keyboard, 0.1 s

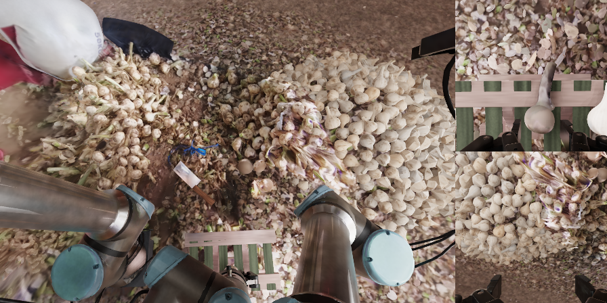R 393 328 312, -2 87 49, -100 0 -5, 88. L -5 702 -134, 0 100 0, -100 0 -4, 51. Camera 893, -2 94 33, 100 2 0

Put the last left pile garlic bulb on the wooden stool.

L> r3 x1
